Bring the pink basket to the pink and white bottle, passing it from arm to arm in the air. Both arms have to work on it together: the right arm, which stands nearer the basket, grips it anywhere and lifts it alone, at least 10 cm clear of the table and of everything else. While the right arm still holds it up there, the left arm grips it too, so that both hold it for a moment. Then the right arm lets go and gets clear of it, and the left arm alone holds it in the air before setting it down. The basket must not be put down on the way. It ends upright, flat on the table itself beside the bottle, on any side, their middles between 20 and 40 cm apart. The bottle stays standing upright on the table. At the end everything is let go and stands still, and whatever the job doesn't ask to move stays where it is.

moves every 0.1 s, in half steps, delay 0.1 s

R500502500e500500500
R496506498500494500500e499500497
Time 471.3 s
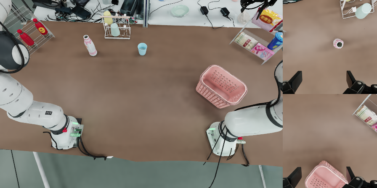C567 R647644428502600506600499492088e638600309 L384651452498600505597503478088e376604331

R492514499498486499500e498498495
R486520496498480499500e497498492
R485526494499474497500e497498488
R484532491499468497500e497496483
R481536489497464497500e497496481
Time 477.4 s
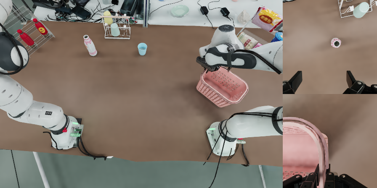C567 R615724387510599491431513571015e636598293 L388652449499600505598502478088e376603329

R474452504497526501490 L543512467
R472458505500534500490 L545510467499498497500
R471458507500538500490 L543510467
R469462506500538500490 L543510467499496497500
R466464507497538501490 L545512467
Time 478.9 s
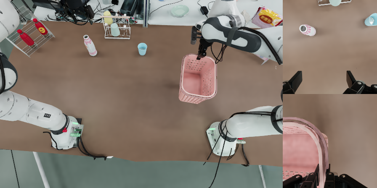C567 R592697395498599487522513597015e633598295 L423660425504600502599496486088e378598311

R455474498499536502490 L545510467500496496500
R453476497499538502490 L544510465
R451478496499538502490 L543510467499498497500
R450480493500536500490 L545510467
R450484493500536500490 L542510468499496497500
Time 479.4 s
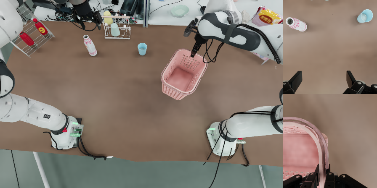C567 R581692395493599489554513583015e632598296 L435662416507600501599493488088e378598307

R449486493499538502490 L543510467
R449488493499538502490 L544510465499496497500
R449488491499538502490 L543512467
R448490488500538500490 L542512468499498497500
R449494486500536500490 L545510467500496496500
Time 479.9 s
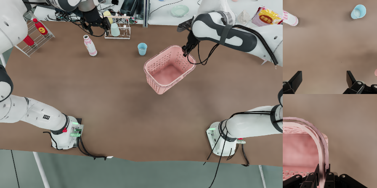C567 R569690394490599492580513558015e630599296 L446665408509600501599492491088e378598305

R449496486500536500490 L545510467
R449496486499538502490 L543510467499498497500
R449494486501538503490 L543510467499498497500
R449494486502536501490 L544510469499496497500
R450496484500536500490 L545512467
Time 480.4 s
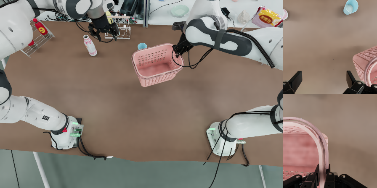C567 R557690392488599496595513527015e629599296 L458667400511599500599489493088e379598303

R456498487500534500490 L540510470499498497500
R462496492500530500490 L535508476
R469494491502524501490 L525508483499498497500
R474494490502512501490 L523508484
R475496491500506500490 L519506487
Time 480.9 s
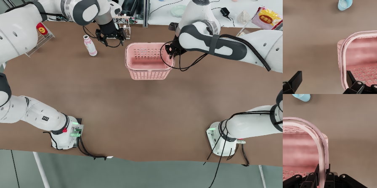C567 R548690389487599500599513501015e627599296 L467669393513599500599487495088e380598303

R479496493 L515504491498498499500
R480494496 L512504492
R483494495500502500490 L512504492
R484494493 L513502490
R484494493502504501490 L515502491501498498500
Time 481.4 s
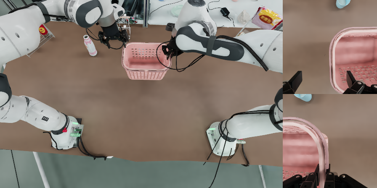C567 R543690388487599500599513498015e626599297 L470670391513599499599487496088e381598303

R487494494 L509502495
R492494494 L503504497
R497496497
R497494497
R497494497
R497494497
R497496497
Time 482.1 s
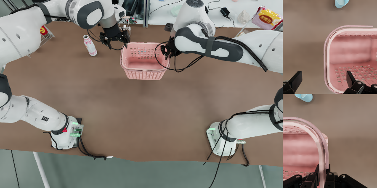C567 R542690388487599501599513496015e626599297 L472670390514599499599486497088e381598303

hold
hold
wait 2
L504522500500500500463
L508546497500502500463
L512560499500502500467
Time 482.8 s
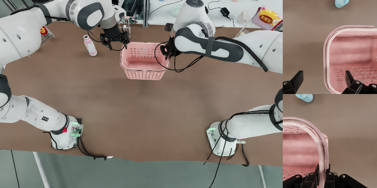C567 R541689388487599501599513496015e626599297 L472673390514599499599486497079e381598303

L511548500501502498477
L505532502503502499487
L503516499
L503516499
L502516501
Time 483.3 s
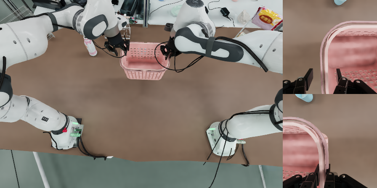C567 R541689388487599501599513496015e626599297 L474683389514599500599486495050e382598304

L504520502
L505518502
L504514502
L501514503
L504516502
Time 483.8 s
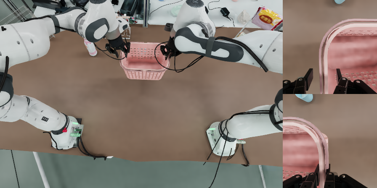C567 R541689388487599501599513496015e626599297 L474687389514599500599486495050e382598304

L503510503
L501506503499500502460
L499502502499500502460
L499502502499500502460
L501500503500500500464
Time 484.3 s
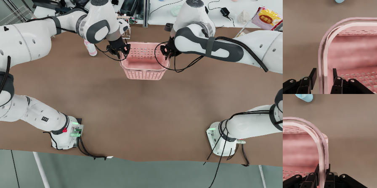C567 R541689388487599501599513496015e626599297 L474689389514599500599486495031e382598305

L501500503500500500474
L498500504499500502485
L498500504499500502485
L498500504500500500485
hold
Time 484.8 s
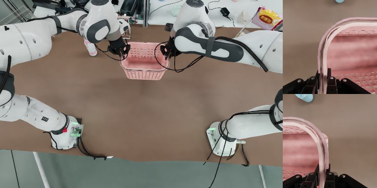C567 R541689388487599501599513496015e626599297 L475689389514599499599486495015e383598305

hold
hold
hold
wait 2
R502500501498500499540
R502500501498500499540
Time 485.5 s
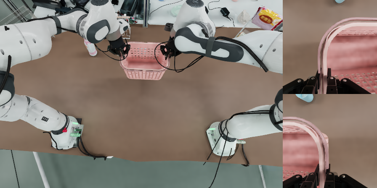C567 R541689388487599501599513496015e626599297 L475689389514599500599486496015e383598305

R502500501498500499540
R497500501502500501540 L506500496
R500484500500500500540 L506500496
R503470499500500500540
R509440500500500500535
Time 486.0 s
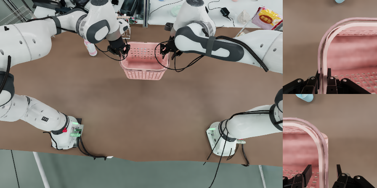C567 R542687388487599500599513497058e626599297 L474689389514599500599486495015e382598305

R513426499500500500525
R529418498498500499516
R543418497498500499506
R556426497
R560434494
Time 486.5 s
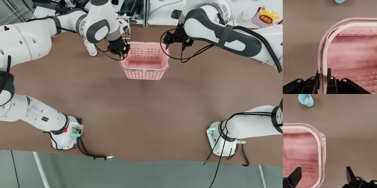C567 R549668388487599501599513497088e629598292 L474689389514599500599486496015e383598305

R550452496
R538462497
R518482499
R505494498
hold
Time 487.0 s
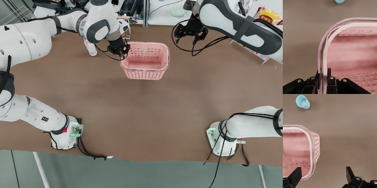C567 R559658387487599500599513497088e632598287 L475689389514599500599486496015e383598305

hold
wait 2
L481508509
L462518516
L445524526
L444524523
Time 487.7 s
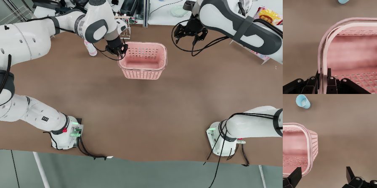C567 R558658387487599500599513497088e632598287 L470691392514599499599486496015e382598305

L445522521
L444524523
L446524524
L446524524
L446524522502498501490
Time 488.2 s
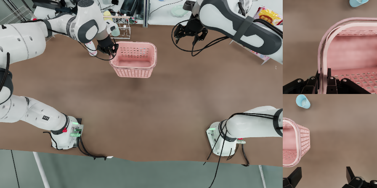C567 R558658387487599500599513497088e632598287 L455698398514599499599486496015e380598305

L444522523
L444522523
L443524525
L444524523
L446526524
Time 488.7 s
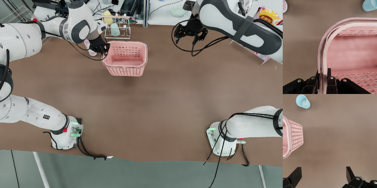C567 R558658387487599500599513497088e632598287 L441704405514599500599486497015e378598306

L448532523
L450538524
L459548519
L467552516
L480554511
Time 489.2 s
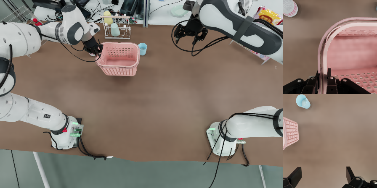C567 R558658387487599500599513497088e632598287 L429713410514599500599486497015e378598309

L489546506
L492536503
L495518502
L496516500
L500518500
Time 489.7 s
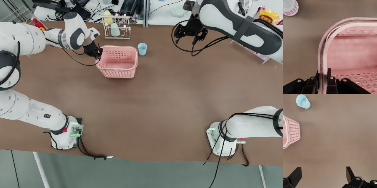C567 R558658387487599500599513497088e632598287 L426723412513599500599487497015e379599315

L500522500
L500520500
L501514498
L499514497
L500514500
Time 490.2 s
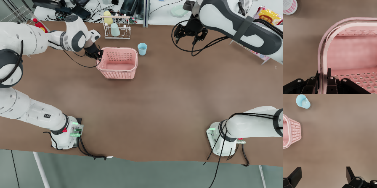C567 R558658387487599500599513497088e632598287 L426727412513599500599487497015e380599317

L500514500
L500506500
hold
hold
hold
L499500497500500500540
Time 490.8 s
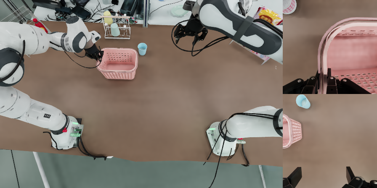C567 R558658387487599500599513497088e632598287 L426729412513599500599487497015e380600318

L499500497500500500540
L499500497500500500540
L498500499500500500540
L498484499500500500540
L496468500500500500540
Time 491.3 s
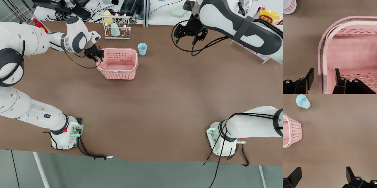C567 R558658387487599500599513497088e632598287 L426729412514599500599486497050e380600317

L490442498498500499532
L486430498498500499522
L485420500500500500513
L486416498
L487432499
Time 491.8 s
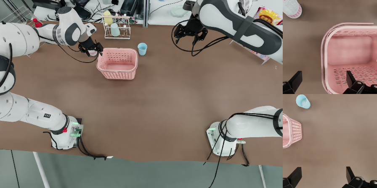C567 R558658387487599500599513497088e632598287 L424712412515599501599485497087e377598309

L487446499
L493478501
L495494502
L496504500
L497502503
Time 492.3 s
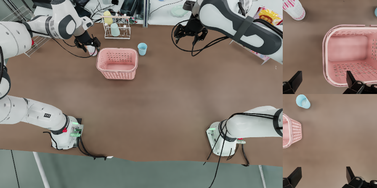C567 R558658387487599500599513497088e632598287 L423703411515599501599485497087e375598304

L497502503
L497502503
hold
hold
hold
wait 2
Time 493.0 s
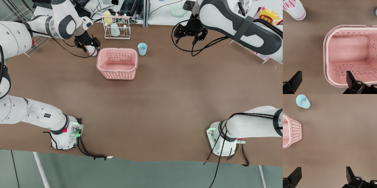C567 R558658387487599500599513497088e632598287 L423703412514599501599486497087e375598304

hold
hold
hold
hold
hold
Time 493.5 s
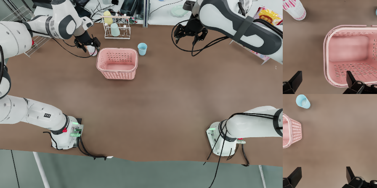C567 R558658387487599500599513497088e632598287 L423703412514599501599486497087e375598304

hold
hold
hold
hold
hold
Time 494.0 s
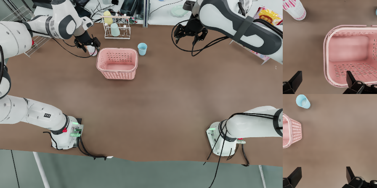C567 R558658387487599500599513497088e632598287 L423703412514599501599486497087e375598304

done
